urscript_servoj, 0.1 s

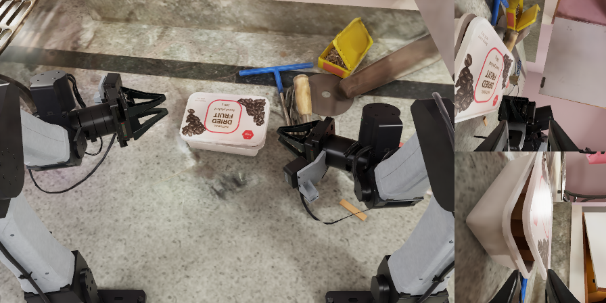R joints 4 98 18 55 -52 -107, 308 -96 83, 50 82 -27, 19 20 96, 20. L joints 9 100 33 41 74 -75, 344 140 135, 39 -91 -12, 23 -3 97, 30. Camera -120 -10 730, 52 3 -85, 1 -100 -3
servoj([0.0659, 1.7179, 0.3084, 0.9616, -0.9062, -1.8697]) # right
rq_move(203) # right
servoj([0.1590, 1.7463, 0.5701, 0.7082, 1.2952, -1.3175]) # left
rq_move(177) # left

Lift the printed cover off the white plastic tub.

servoj([0.0878, 1.7829, 0.3285, 1.0477, -0.8832, -1.8745]) # right
rq_move(204) # right
rq_move(178) # left
